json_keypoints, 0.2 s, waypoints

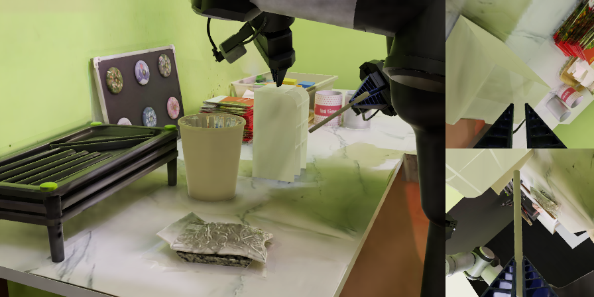R 193 -162 175, 44 87 -23, -63 12 -77, 9. L 364 -175 203, 18 -50 -85, 66 -57 48, 15. Camera -77 886 383, 45 -85 -28, -88 -47 1
{"right": {"points": [140.2, -266.6, 202.5, 202.2, -164.2, 186.3, 184.3, -160.8, 164.3]}, "left": {"points": [342.4, -114.8, 304.6, 375.4, -184.9, 211.3, 352.1, -164.7, 194.5]}}

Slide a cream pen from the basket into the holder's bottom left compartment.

{"right": {"points": [156.9, -263.3, 185.2, 217.1, -161.0, 165.2, 204.6, -158.6, 149.7]}, "left": {"points": [342.0, -113.5, 300.4, 373.9, -182.4, 205.9, 350.8, -162.2, 189.7]}}
